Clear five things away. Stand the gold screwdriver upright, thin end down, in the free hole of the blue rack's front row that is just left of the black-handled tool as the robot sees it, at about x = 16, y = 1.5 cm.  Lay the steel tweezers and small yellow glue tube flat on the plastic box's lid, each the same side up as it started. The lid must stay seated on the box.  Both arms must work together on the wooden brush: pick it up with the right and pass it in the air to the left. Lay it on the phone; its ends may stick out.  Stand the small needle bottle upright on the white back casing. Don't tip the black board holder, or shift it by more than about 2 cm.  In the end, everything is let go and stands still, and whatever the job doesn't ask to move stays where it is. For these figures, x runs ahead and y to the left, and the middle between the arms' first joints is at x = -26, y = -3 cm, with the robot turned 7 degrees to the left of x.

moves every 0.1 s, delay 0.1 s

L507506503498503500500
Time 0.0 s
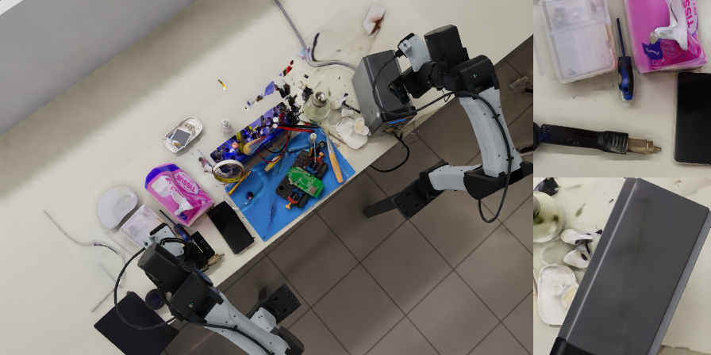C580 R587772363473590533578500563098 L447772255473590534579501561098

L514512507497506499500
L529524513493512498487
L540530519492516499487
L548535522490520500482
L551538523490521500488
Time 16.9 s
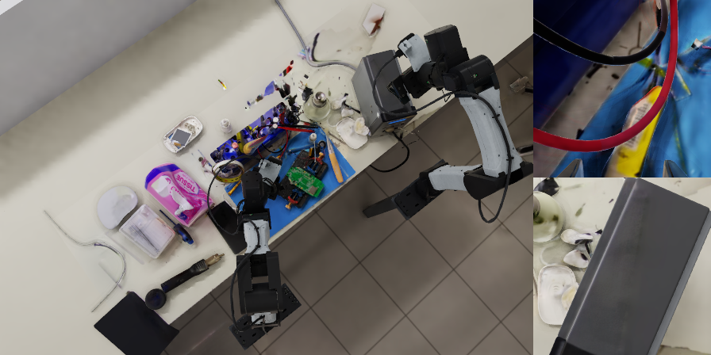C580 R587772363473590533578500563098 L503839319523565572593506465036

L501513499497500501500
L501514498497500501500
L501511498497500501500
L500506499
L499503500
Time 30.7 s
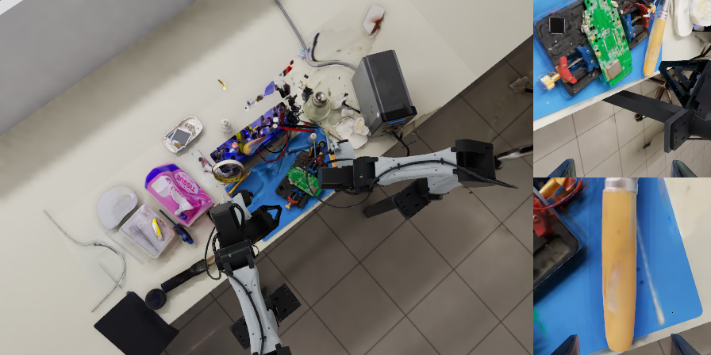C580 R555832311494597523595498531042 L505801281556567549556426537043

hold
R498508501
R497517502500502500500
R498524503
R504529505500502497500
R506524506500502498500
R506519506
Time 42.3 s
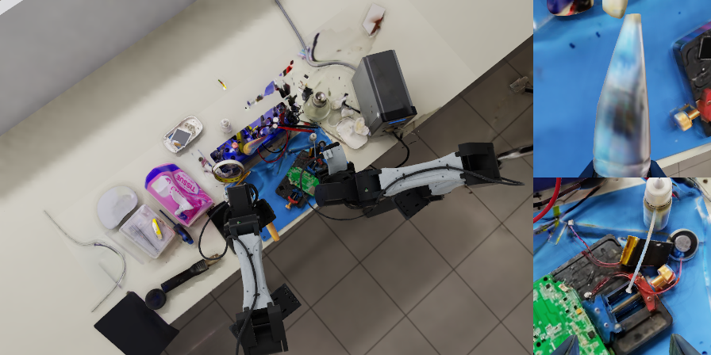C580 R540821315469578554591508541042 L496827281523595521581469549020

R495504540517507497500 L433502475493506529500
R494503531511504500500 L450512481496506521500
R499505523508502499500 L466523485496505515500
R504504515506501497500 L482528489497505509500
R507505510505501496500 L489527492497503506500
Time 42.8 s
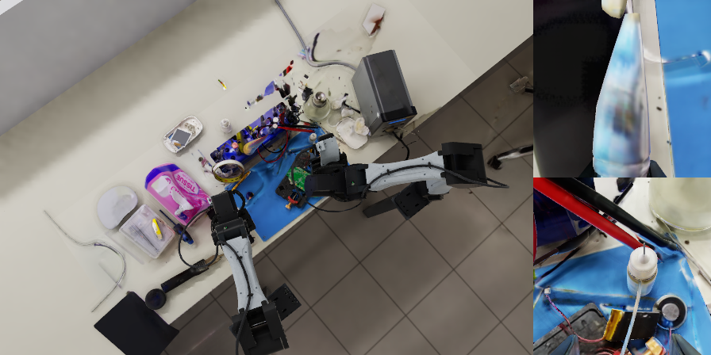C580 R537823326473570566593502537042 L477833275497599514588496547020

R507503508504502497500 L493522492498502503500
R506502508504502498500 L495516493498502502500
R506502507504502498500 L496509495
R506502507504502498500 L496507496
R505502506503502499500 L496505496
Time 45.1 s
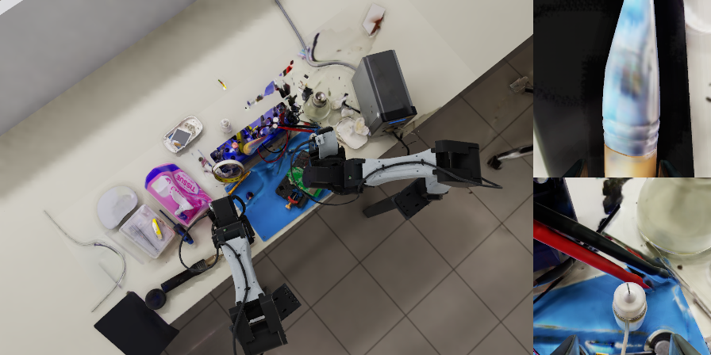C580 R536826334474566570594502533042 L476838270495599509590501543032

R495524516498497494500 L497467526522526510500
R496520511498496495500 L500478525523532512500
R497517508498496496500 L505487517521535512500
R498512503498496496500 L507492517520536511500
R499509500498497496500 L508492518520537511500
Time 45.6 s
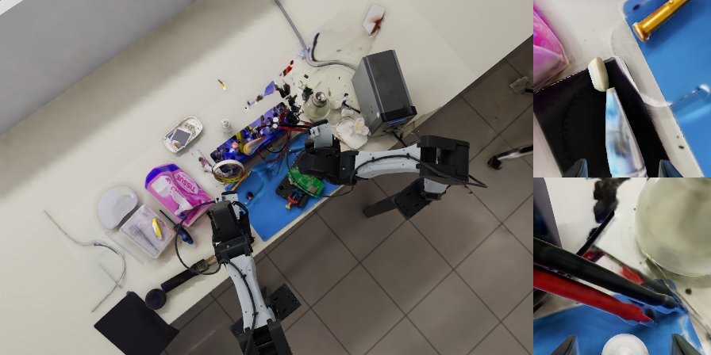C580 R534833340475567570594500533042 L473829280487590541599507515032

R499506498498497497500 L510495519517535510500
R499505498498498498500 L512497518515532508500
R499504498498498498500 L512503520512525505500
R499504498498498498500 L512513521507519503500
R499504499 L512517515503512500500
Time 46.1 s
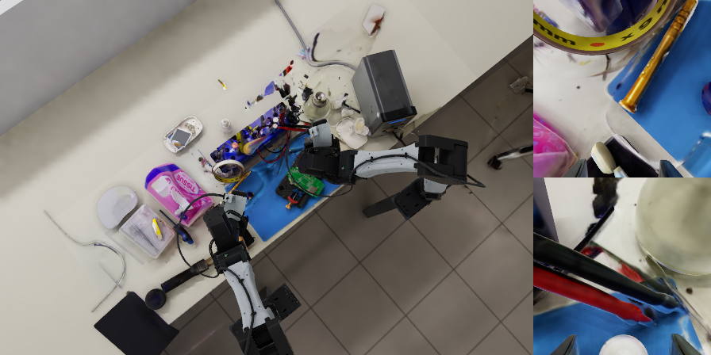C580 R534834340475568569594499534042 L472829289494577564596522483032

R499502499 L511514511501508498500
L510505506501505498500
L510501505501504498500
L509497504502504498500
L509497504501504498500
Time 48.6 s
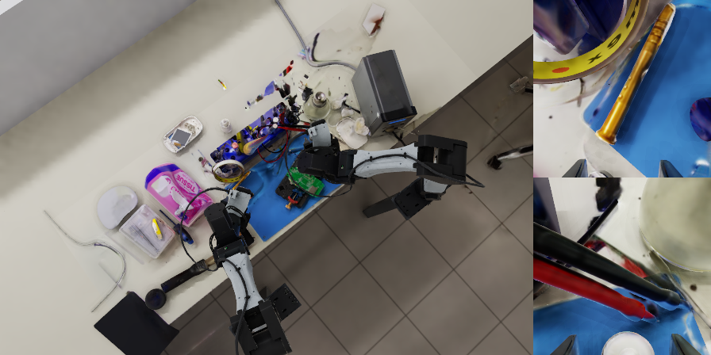C580 R534835340475569568593498536041 L475834293500576565595521476032

R500500500501500500493
R501500501501500500493
R501500501500501500493
R501500501500501500493
R500500500501500500493
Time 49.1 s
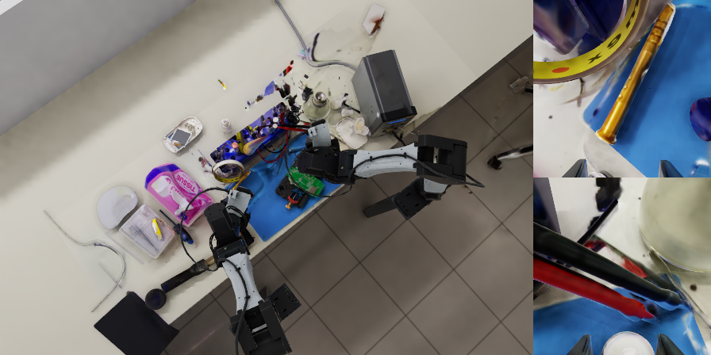C580 R534835340475569568593498536029 L475834293500576565595521476032

R500500500501500500493
R501500500500500500493
R501501501500500500493
R500501500500500500493
R500501500500500500493
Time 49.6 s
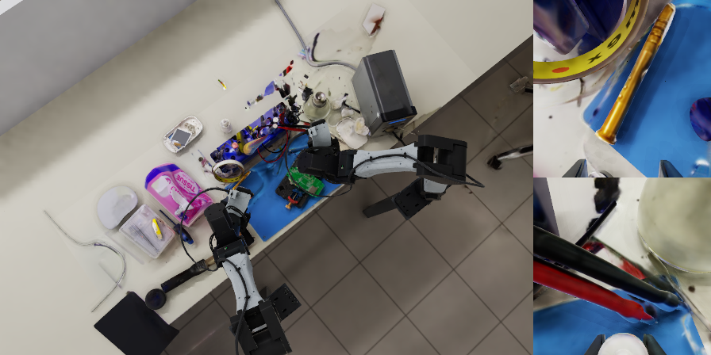C580 R534835340476569569593498535017 L475834293500576565595521476032

R501501500500500500495
R501501500500500500495
R501494498500500500506
R503487496
R503478495
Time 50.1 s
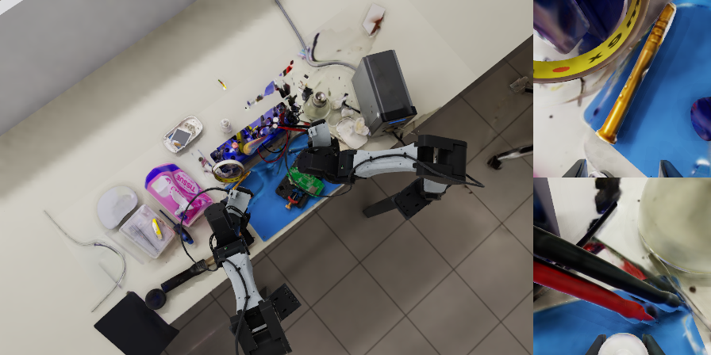C580 R534835340476569569593497535017 L475834293500576565595521476032

R500469494
R495467493500500506500
R493469494500500507500
R495477496500501506500
R496483497500501505500
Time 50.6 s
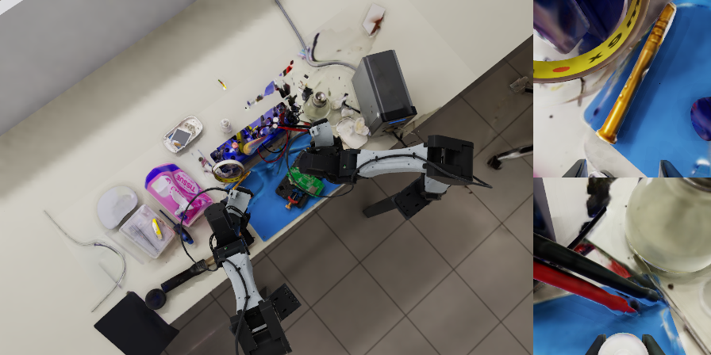C580 R536830339479570568593494535017 L475834293500576565595521476032

R495485497500500505500
R495485497500500505500
R495485497500500505500
R495486497500500505500
R496488498500500505500
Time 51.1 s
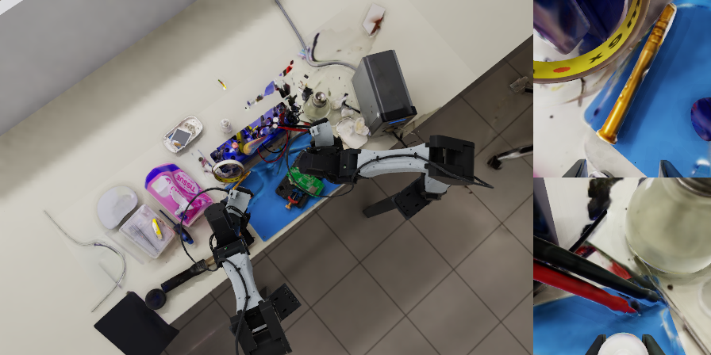C580 R536828339478570568593495535017 L475834293500576565595521476032

R498493498
R500497499
hold
hold
hold
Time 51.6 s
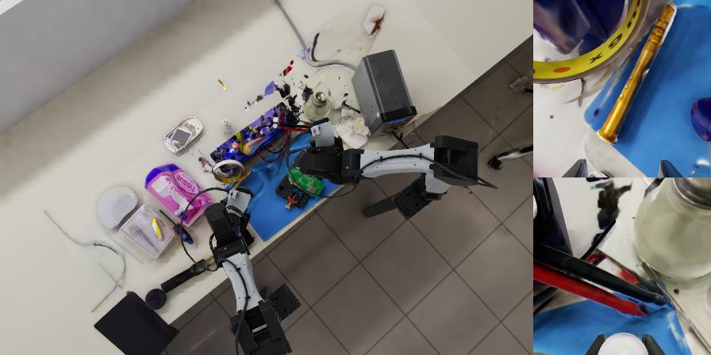C580 R535825338476569568594498535017 L475834293500576565595521476032

R511500503500503499500
R522500506500506499500
R541499511501512500500
R560502516501517500500
R564506519500519499500
R560508520500519500500
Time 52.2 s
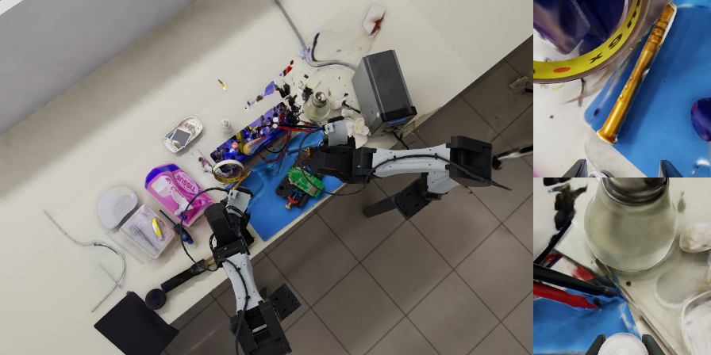C580 R547823340482569570597498526017 L475834293500576565595521476032

R545516516500514499500
R535524513500510498500
R524526510500506497500
R518525508500503497500
R513519505500502497500
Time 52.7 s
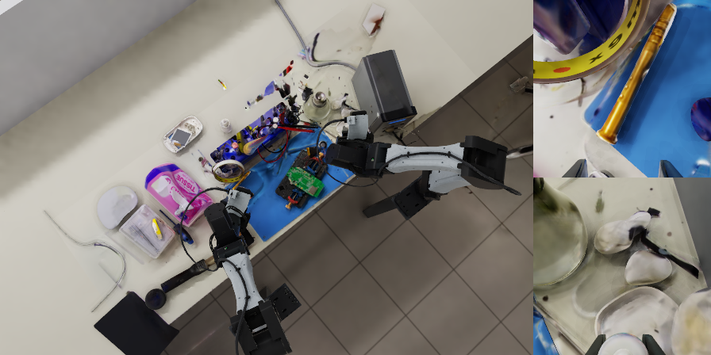C580 R559826345491568573599501511017 L475834293500576565595521476032

R513515504499501495500
R511512503499501495500
R510512503499501495500
R510512502499500495500
R510512502499500495500
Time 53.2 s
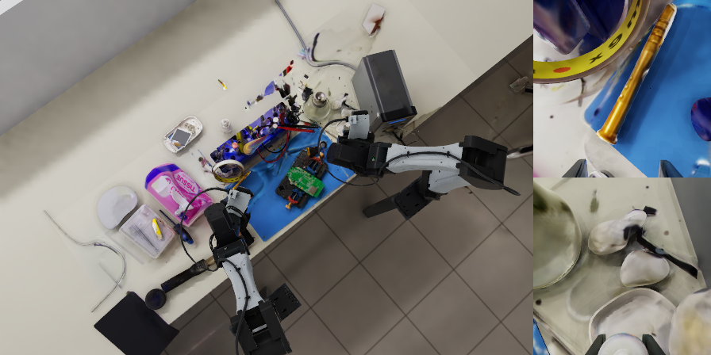C580 R560828346491568573599502510017 L475834293500576565595521476032

R508511501499500495500
R504508500500500497500
R502505500
R502503500
hold
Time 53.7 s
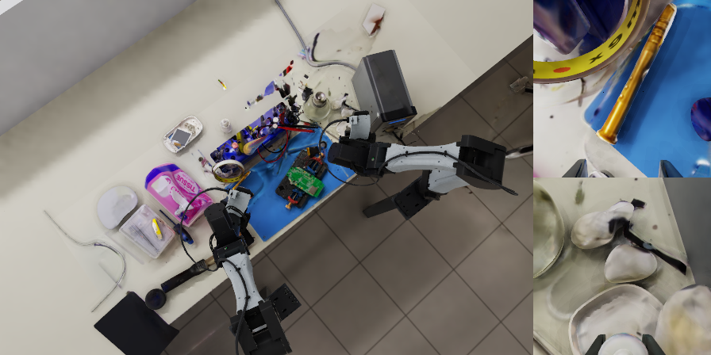C580 R562830346494568573599499510017 L475834293500576565595521476032

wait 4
R499503500
R498505500
R498507499
R499506499
R499505499
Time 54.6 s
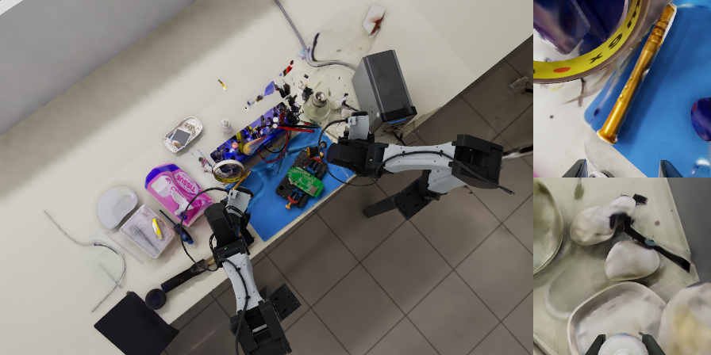C580 R562832346494568573599498510017 L475834293500576565595521476032

R499504499
R499504499
R500506499
R500507498
R501509497
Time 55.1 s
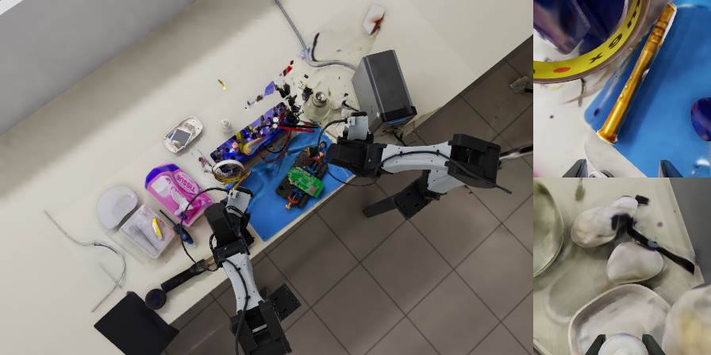C580 R562833347494567574600499509017 L475834293500576565595521476032

R501510496497499499500
R500500500500500500500
hold
hold
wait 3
R500501500500500500518
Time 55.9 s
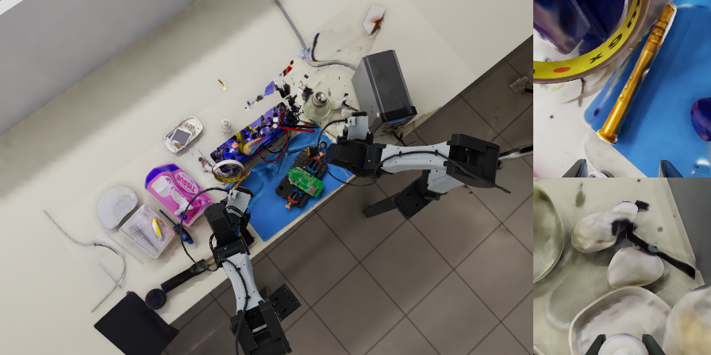C580 R561833348494566575600499509017 L475834293500576565595521476032

R500500500500500500518
R500500500500500500510
hold
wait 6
R500495494 L499505506502500501500
R501490488 L499509512503501502500
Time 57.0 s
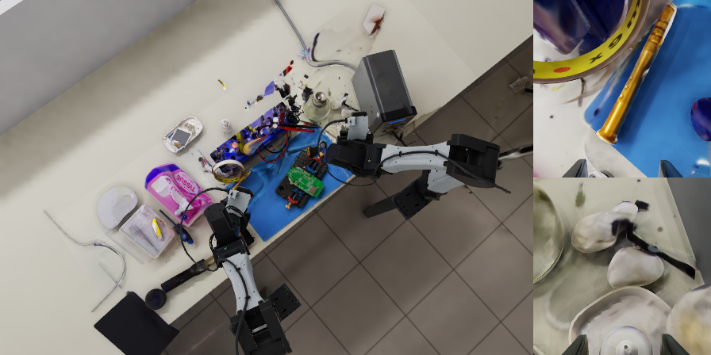C580 R562833348494566575600499509034 L475833293499576565595522476032

R499477480 L500516514502501502504
R492462474502500507500 L501525510499500500500
R478453477505493515500 L500524507
R470453482508487519500 L500523505497499499500
R467459488510478518495 L501520503497499499500
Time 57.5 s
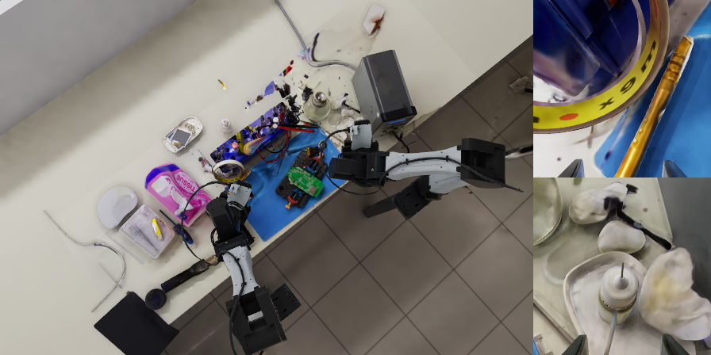C580 R563827339492567574599495515034 L474836299498571570594526476035

R467465491513471514495 L500516503
R472473493516465507493 L499512501
R472479492519461502493 L499510500
R470483490519458499493 L499508500
R468487489520456498493 L499508500
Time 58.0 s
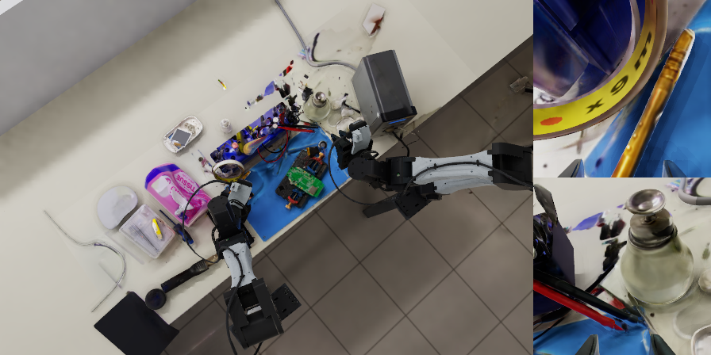C580 R548812337447543573585520549023 L475839300498572569594525476035

R465487485520455500493 L499508500
R462486481520453502493 L499508500
R462489478518454502493 L499506500
R464492475516455502495 L500503500
R469493473513460502495
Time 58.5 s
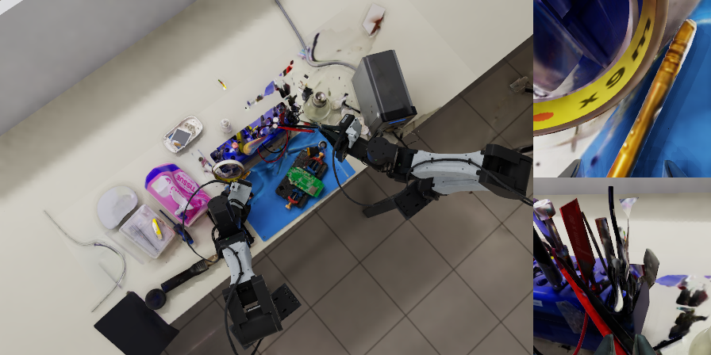C580 R536805339416522550553510584009 L475840300498573568594525476035

R473492473511465503500
R479489477508472504496
R483484482506478505500
R487481486505485506500
R489481489504489506500
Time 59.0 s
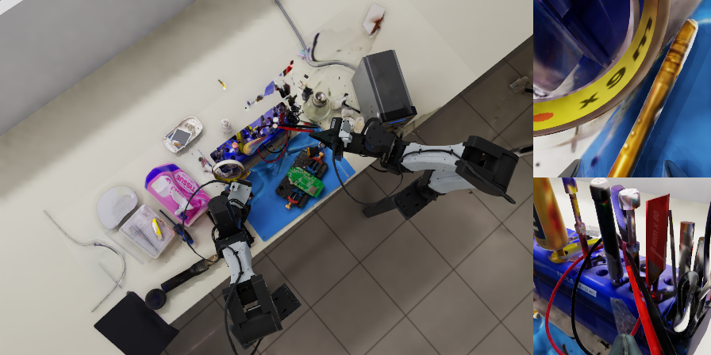C580 R530807334405519524524502597000 L475841300498573568594525476035

R491484492503493505500
R493484495502495504506
R493484496502496504500
R493484496502496504500
R495487497502496504500
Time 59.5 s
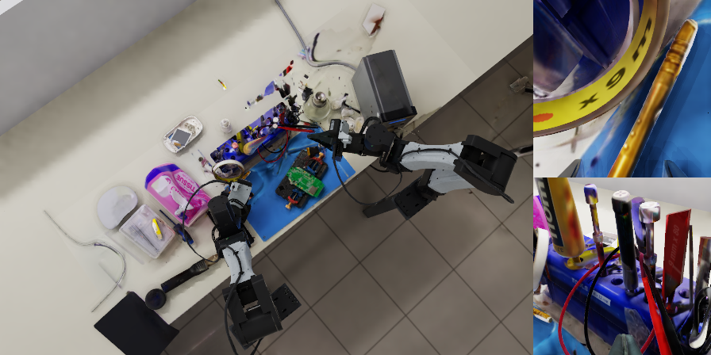C580 R528805332403516519519501598000 L475841300498573568594525476035

R497492497501497502500
R499495499
R500497500
hold
hold
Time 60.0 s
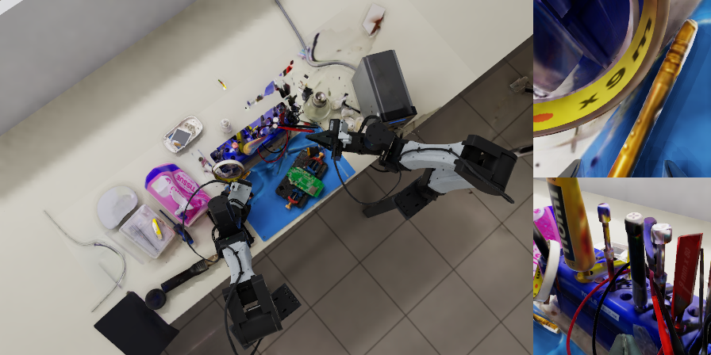C580 R527802331402514516516500599000 L475841300498573568594525476035

hold
hold
hold
hold
hold
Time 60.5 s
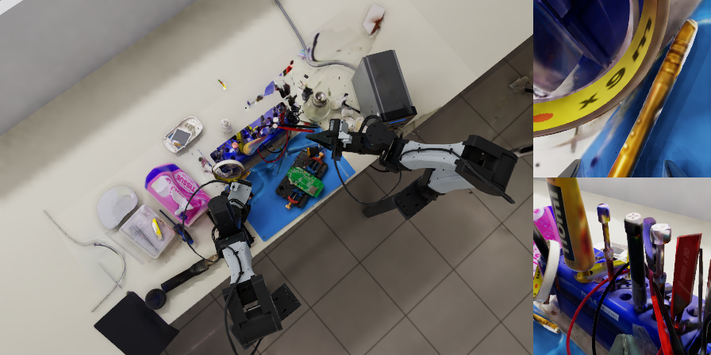C580 R527802331402514516516500599000 L475841300498573568594525476035

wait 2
L500501500500500500495
L500502500500500500495
L500502500499500500492
L500502499499500500492
L500501499499500500492
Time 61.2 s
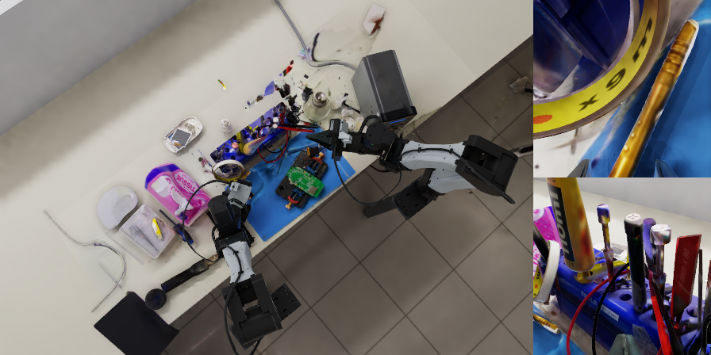C580 R527802331402514516516500599000 L475841301498573568594525476027

L500501499500500500494
hold
hold
hold
hold
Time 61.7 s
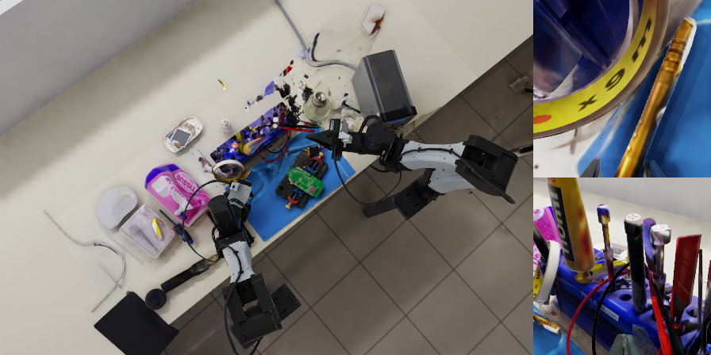C580 R527802332402514516516500599000 L475841301498573568594525476020

L503501497
L507502496
L511501495
L513500493
L512500491
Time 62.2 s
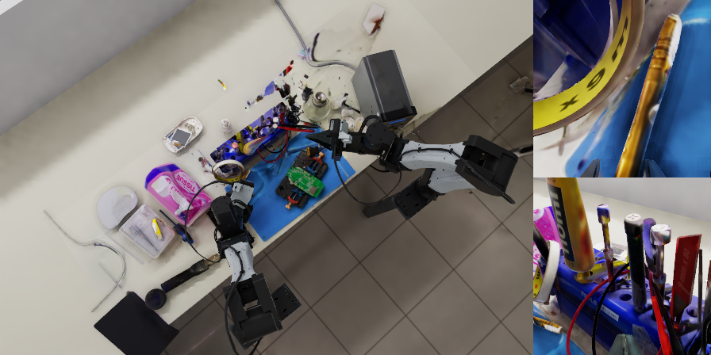C580 R527802331402514516516500599000 L477841300498573569594525476019

L509500492
L505500494
L503500495
L503500495499500500495
L502500496499500500495
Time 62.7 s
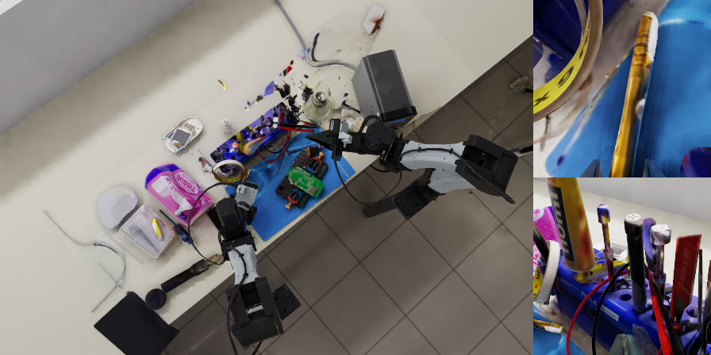C580 R527802332402514516516500599000 L479842299498573569594525476018

L501500497499500500493
L500499498499499500494
L500499499500499500495
L499499500500500500495
L499499500500500500495
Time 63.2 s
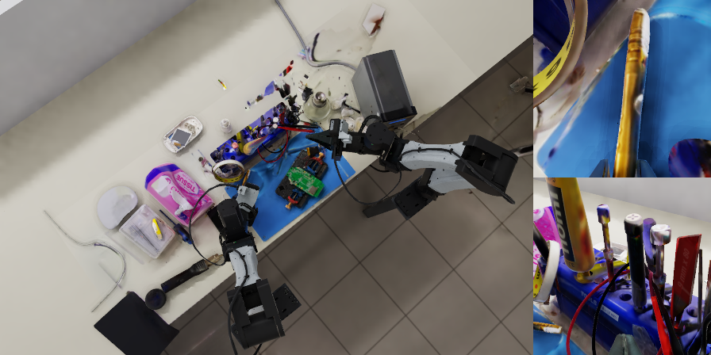C580 R527802332402514516516500599000 L480842298498573568594524476013

L502494498500500500506
L505489495
L505487496
L505486499
L502488502503500501500
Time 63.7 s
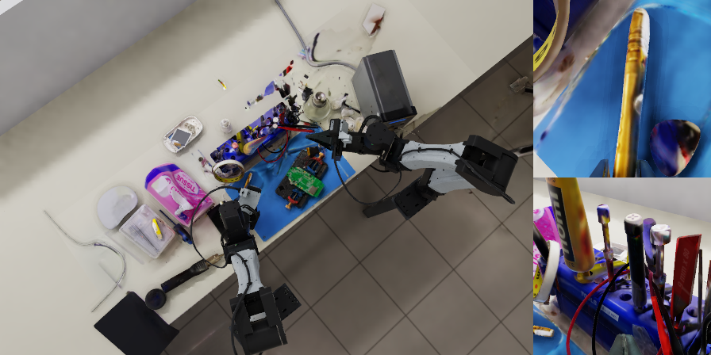C580 R527802332402514516516500599000 L481840295499575566594524475013

L501492503
L500494503
L500495504
L500495504
L500495504
L501495504
L501495504
L500496503
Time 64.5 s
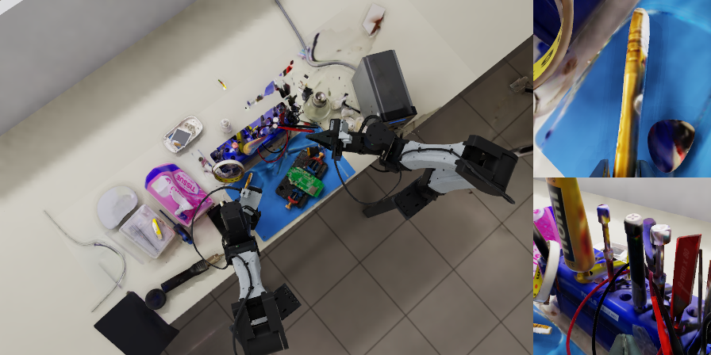C580 R527802332402514516516500599000 L482839295498574567594525475013

L499496503
L499497503
L499497503
L500497502
L500498502
L500498502
L500498502
hold
L500499501
L500499501
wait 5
L503499498501495499500
L507499495501490499500
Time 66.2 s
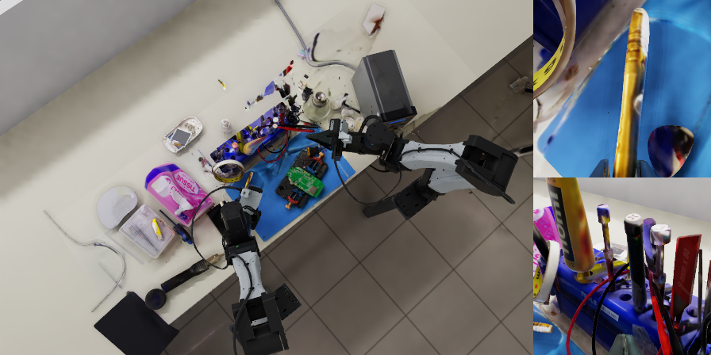C580 R527802332402514516516500599000 L482838296498573568594525476013

L515500486500478498500
L519506475498467497500
L519509468497455496500
L513510464498445496500
L505508465500439497500
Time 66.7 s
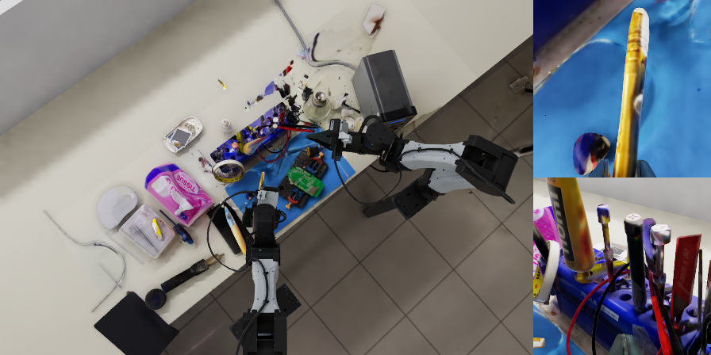C580 R527802332402514516516500599000 L496836292486574566598521498013

L499499474506435499500
L497493485511434500500
L499493487514435501500
L500493490516440501500
L502495494518445501500
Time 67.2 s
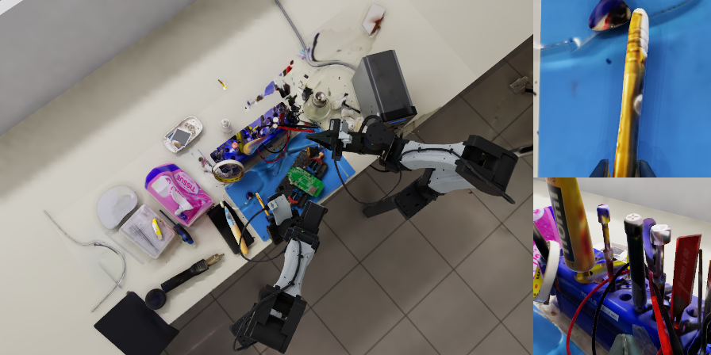C580 R527802332402514516516500599000 L502838280449579534577525559013

L503498495516454501500
L503502495514461502500
L502506494510470502500
L502510494507477502500
L499513493503486503500
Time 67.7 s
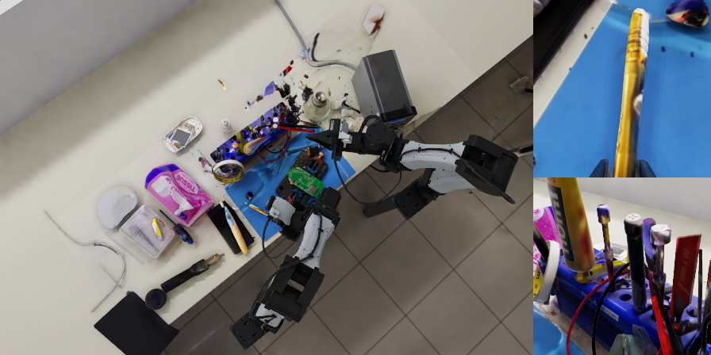C580 R527802332402514516516500599000 L505837279437577513536514592013

L497513494500493504500
L496511494498498505500
L496509495498500505500
L495507495497501505500
L495506494497501505500
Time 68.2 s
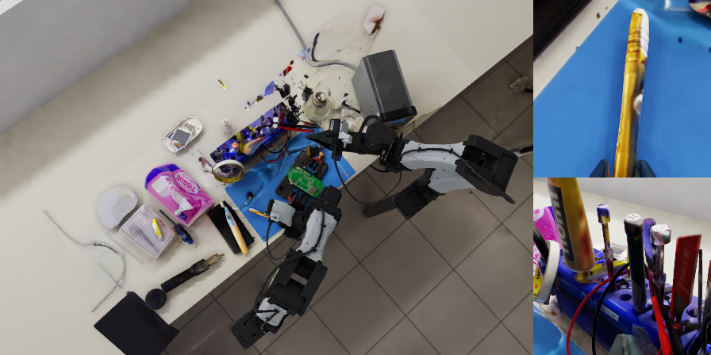C580 R527802332402514516516500599000 L505839279437577509526510596013

L494506494496501505500
L494506494496501505500
L494506494496501506517
L495505495497502505517
L495502497499502504510
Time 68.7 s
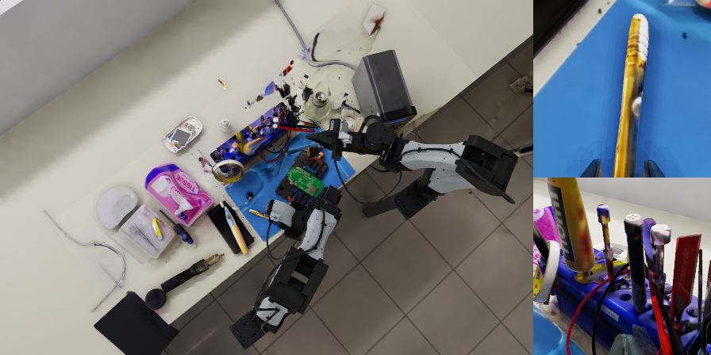C580 R527802332402514516516500599000 L505840278436577508526512596024

L496500497499501503500
L497500498
L498500499
L500491499
L502481498499502500500
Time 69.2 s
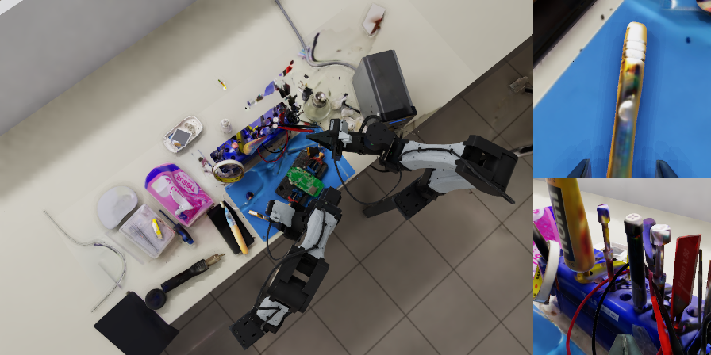C580 R527802332402514516516500599000 L504840278434575508527513595029

L503477500498512497500
L506475506498523493500
L504476506495535491500
L502481503490544492500
L501486501486550493500
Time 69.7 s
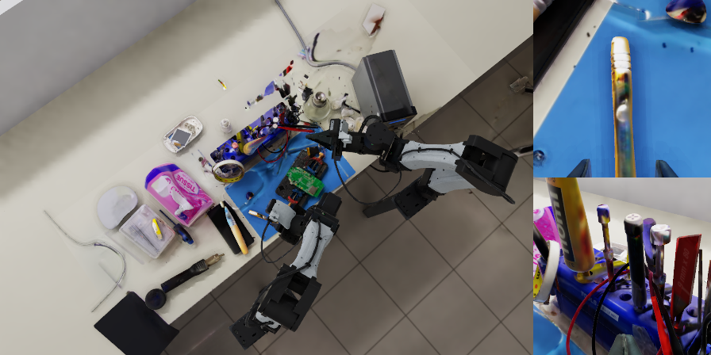C580 R527802332402514516516500599000 L505834278441578522547511587029

L501490499484553494500
L501493498483556494505
L503495497483559494505
L506496498483561494500
L510496499484562494500
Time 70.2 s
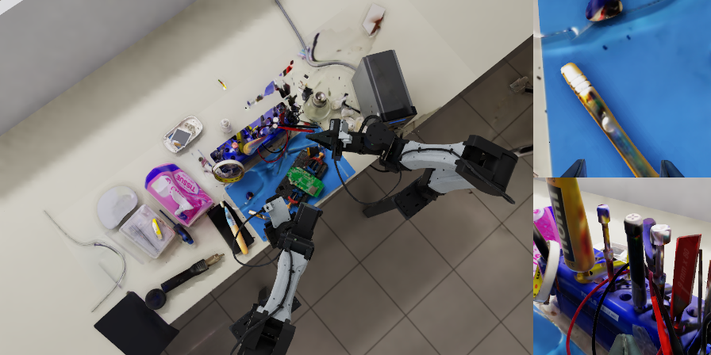C580 R527802332402514516516500599000 L503831278468587537589514543033

L513496500486563494500
L514494501488564494500
L515491502490564495500
L516486506493563495500
L515485509495563496505
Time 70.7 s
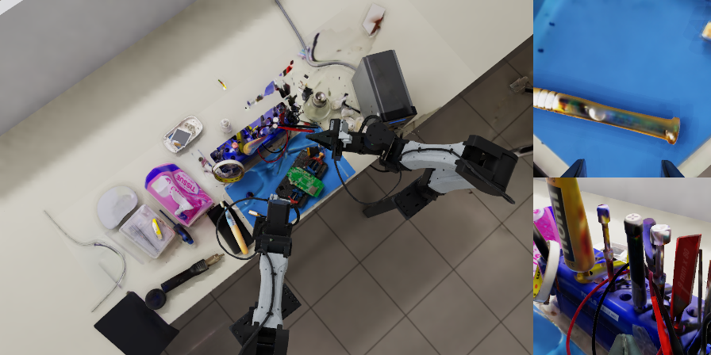C580 R527802332402514516516500599000 L503833275495596526596512474033

L513486508495562498505
L511486510497562500500
L509486511498561501500
L507487510499560502500
L505487510500559503500
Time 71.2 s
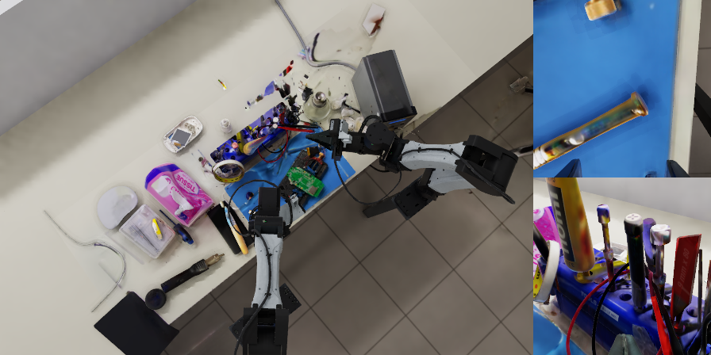C580 R527802332402514516516500599000 L504831274506599509553504416038

L504489509500556504500
L504490509500555505500
L503493509500550505500
L503495508500545504500
L503501507500535503500
